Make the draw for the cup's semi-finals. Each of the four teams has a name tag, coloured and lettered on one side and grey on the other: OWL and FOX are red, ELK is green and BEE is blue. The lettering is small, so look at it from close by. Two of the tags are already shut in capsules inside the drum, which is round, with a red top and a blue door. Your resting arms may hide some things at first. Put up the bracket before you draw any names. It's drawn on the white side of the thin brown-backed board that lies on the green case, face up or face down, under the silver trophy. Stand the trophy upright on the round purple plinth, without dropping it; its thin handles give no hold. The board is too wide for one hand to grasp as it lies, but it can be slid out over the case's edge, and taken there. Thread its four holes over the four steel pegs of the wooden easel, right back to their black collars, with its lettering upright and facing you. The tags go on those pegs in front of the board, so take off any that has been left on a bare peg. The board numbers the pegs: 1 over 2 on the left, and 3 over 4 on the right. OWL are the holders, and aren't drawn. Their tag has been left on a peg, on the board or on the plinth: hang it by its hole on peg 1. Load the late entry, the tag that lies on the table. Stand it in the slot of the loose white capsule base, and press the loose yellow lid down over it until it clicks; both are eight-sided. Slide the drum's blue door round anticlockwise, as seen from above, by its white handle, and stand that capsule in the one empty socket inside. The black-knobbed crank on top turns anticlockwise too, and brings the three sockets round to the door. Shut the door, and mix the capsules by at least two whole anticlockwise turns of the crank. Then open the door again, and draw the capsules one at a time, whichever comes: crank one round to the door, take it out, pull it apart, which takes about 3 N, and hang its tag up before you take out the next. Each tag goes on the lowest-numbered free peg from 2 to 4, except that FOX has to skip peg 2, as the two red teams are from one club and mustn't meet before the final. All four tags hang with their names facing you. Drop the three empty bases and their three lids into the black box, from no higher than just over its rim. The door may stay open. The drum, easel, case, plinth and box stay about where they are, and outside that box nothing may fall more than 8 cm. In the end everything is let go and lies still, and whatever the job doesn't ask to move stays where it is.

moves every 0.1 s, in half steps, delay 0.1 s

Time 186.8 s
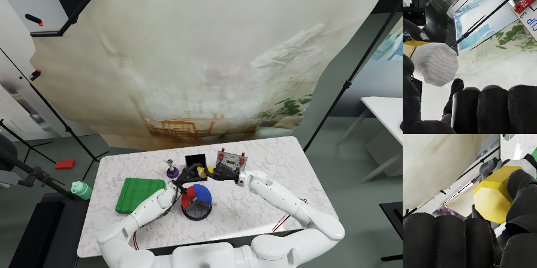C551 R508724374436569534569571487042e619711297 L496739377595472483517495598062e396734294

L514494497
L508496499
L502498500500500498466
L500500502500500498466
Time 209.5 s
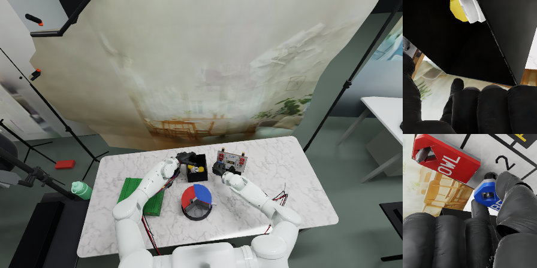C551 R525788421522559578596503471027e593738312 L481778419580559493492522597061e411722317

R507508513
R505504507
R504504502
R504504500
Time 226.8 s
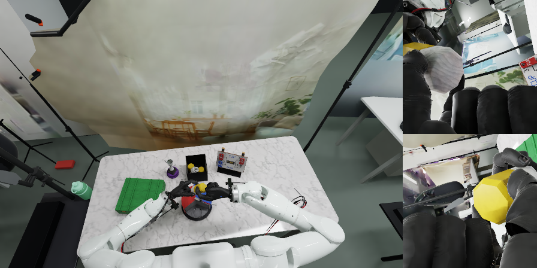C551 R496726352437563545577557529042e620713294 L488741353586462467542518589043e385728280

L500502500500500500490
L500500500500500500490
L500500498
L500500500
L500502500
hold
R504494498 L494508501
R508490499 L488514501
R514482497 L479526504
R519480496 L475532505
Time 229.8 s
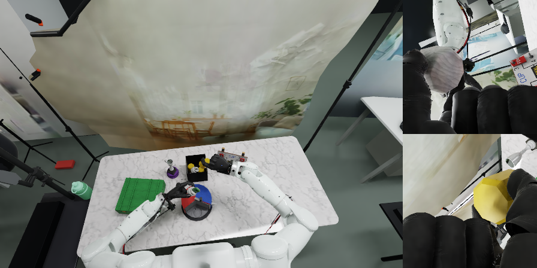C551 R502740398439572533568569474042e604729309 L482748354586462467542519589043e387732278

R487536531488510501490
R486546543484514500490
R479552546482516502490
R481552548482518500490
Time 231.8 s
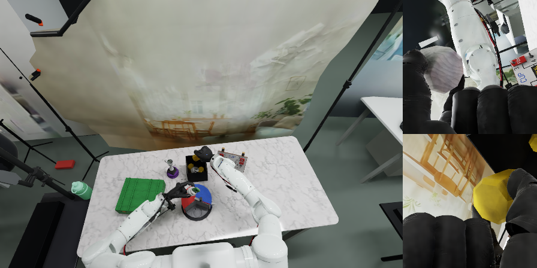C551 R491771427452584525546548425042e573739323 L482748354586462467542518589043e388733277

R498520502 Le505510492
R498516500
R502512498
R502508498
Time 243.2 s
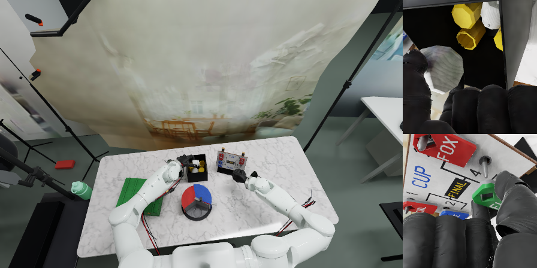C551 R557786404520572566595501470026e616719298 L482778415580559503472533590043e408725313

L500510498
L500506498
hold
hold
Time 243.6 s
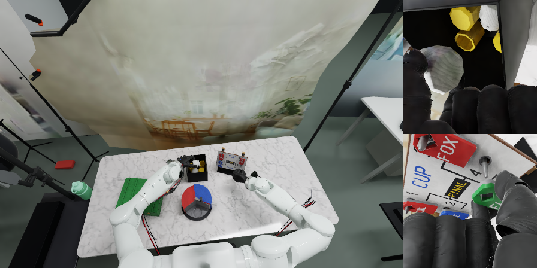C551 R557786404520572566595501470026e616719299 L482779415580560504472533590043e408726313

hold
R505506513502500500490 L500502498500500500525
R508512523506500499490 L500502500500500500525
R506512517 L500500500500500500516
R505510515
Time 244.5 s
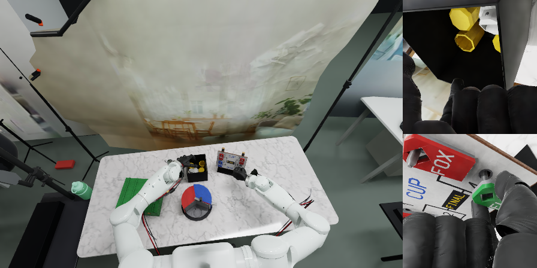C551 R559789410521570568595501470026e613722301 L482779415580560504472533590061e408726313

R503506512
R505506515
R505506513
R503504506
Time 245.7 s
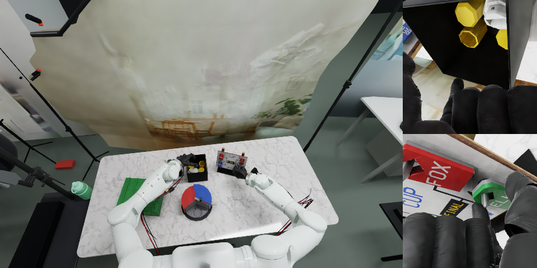C551 R559790413521570568595501470040e612723303 L482774414580560503472533590061e407723313

L484432480499500526500
L489448487500502518500
L491454487500502516500
L484460482498500520500
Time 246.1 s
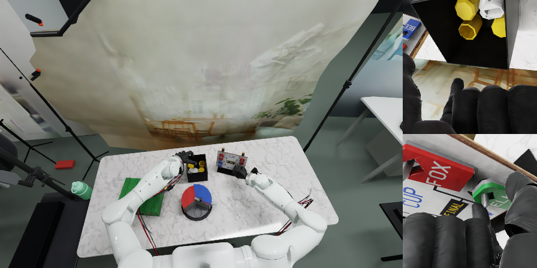C551 R559790413521570568595501470041e612723303 L479764410571571502467531589061e403716314

L490448485502502520500
L495468493501502512500
L495478493501500508500
L493480491499500510500
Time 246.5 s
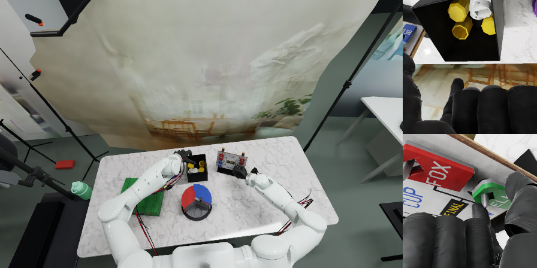C551 R559790413521570568595501470041e612723303 L478757408564577502465527589061e401710315

L493476491501500510500
L494476495501500508500
L494482495499500508500
L494484497499500506500
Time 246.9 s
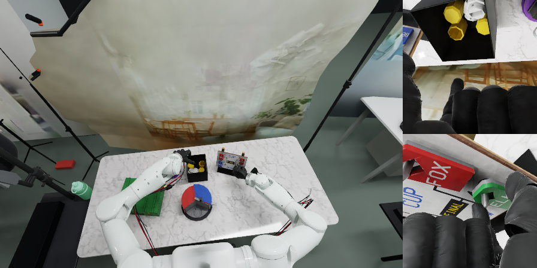C551 R559790413521570568595501470041e612723303 L476753406558581501463526589061e401707316

L496484496501500506500e500494502
L496484496501500506500
L498486498
L498492500
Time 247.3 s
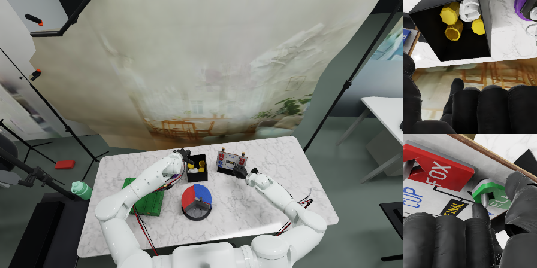C551 R559790413521570568595501470041e612723303 L476751405555583501462524589061e401705316

L498496502
hold
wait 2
R494494479
R488488459
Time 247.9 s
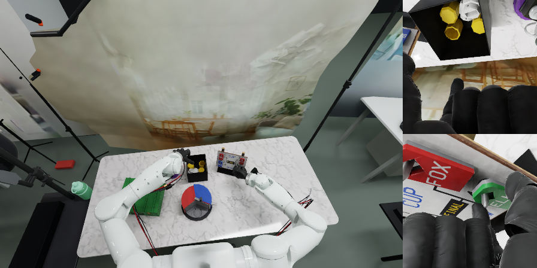C551 R559790412521570568595501470041e612723302 L476751405555583501462524589061e401705316

R486486444
R486486442
R496480441
R504476444
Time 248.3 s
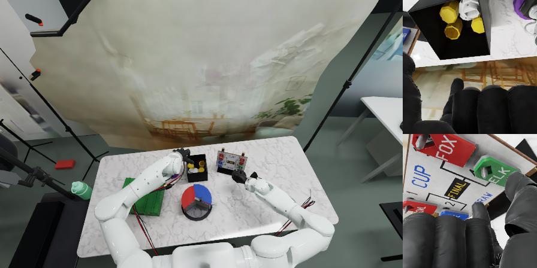C551 R557787402521570568595501470041e616718297 L476751406555583501462524589061e401705316

R509476453
R505486472
R504490478
R504488478
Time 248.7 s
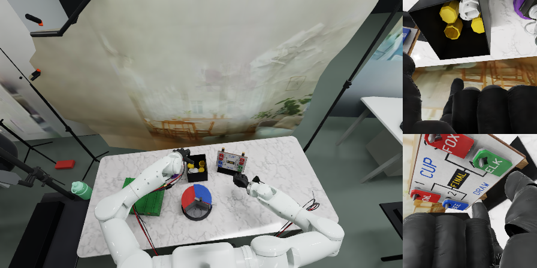C551 R558783394521570568595501470041e621712292 L476751406555583501462524589061e401705316

R506488477
R506490481
R506492484
R503492486
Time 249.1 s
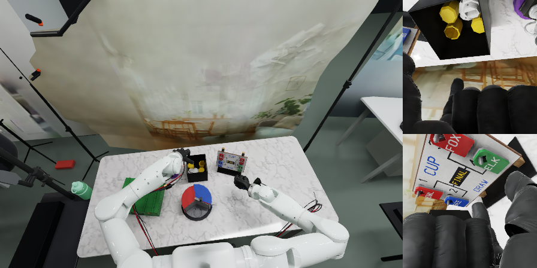C551 R559781391521570568595501470041e622709290 L476751406555583501462524589061e401705316

R503492486
R503492486
R503494488
R503498492
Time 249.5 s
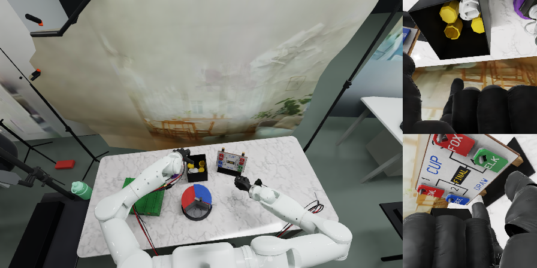C551 R559779388521570568595501470041e623707289 L476751406555583501462524589061e401705316

R502500496
hold
hold
hold
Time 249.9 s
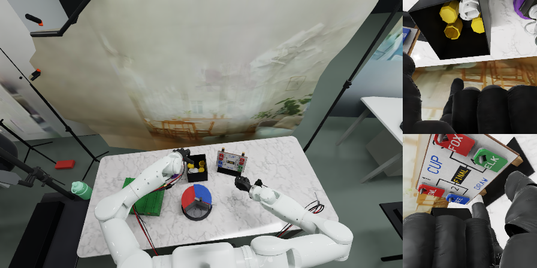C551 R559779388521570568595501470041e623706289 L476751406555583501462524589061e401705316

hold
hold
hold
hold
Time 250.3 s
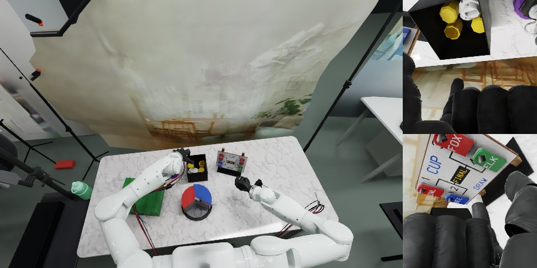C551 R559779388521570568595501470041e623706289 L476751406555583501462524589061e401705316

hold
hold
hold
hold
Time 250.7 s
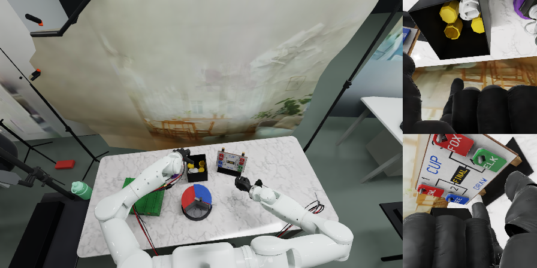C551 R559779388521570568595501470041e623706289 L476751406555583501462524589061e401705316

hold
hold
hold
hold
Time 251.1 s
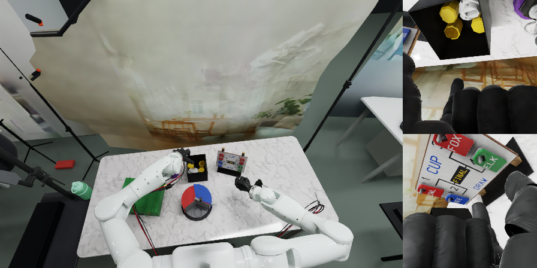C551 R559779388521570568595501470041e623706289 L476751406555583501462524589061e401705316

done
